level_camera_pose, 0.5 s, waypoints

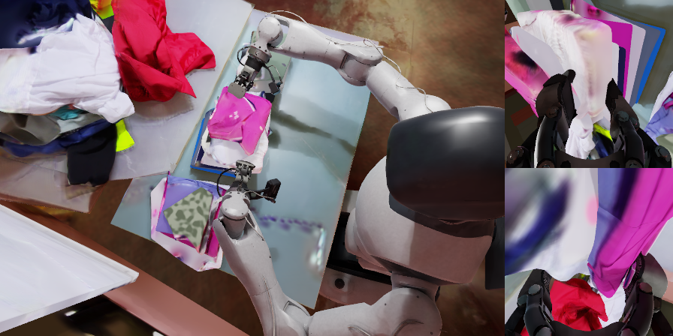R -60 969 544, -47 45 -76, -15 -89 -43, 89. L -33 991 291, 11 63 77, -22 77 -60, 33. Camera 1172, -1 96 28, 100 1 0
R485742386453545424485411457089 L492748323511563577478577440033

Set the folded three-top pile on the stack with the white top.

R485741386453544424487411457120 L491747322511562577476577441054
